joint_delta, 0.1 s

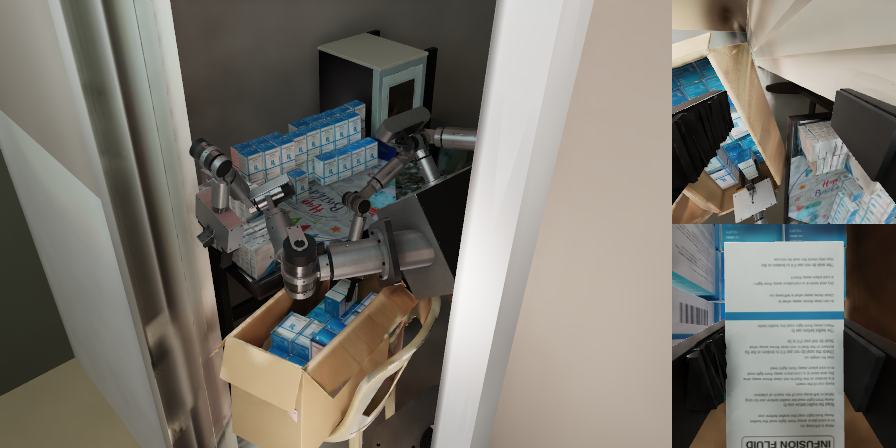R joints 34 85 -23 -66 104 42 -26, 266 74 -32, -13 41 -90, 96 29 0, 56. L joints -54 87 -111 -109 115 148 7, 309 458 299, 27 0 -96, 96 4 27, 72. Camera -823 1008 1222, 63 -53 -56, -64 -77 0

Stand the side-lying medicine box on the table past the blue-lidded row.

R545487507461509518527496 L500500500500500500500499
